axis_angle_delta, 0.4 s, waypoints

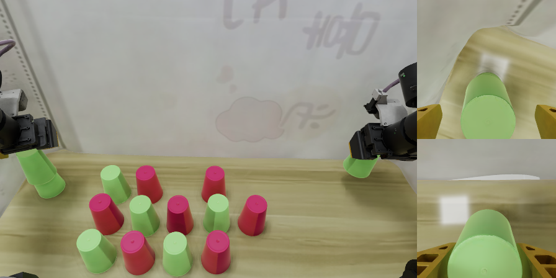R 279 -328 128, 44 -2 -90, -6 -100 0, 47. L 302 403 142, 41 12 -91, 28 -96 0, 76. Camera -84 56 544, 70 -6 -71, -6 -100 2

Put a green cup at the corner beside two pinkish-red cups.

right position: -5.6 3.8 -1.5; rotation: -0.02 0.18 0.98 12.2; gripper: 3.6
left position: -0.4 -0.1 -2.2; rotation: 0.20 0.94 0.29 0.8; gripper: 7.7
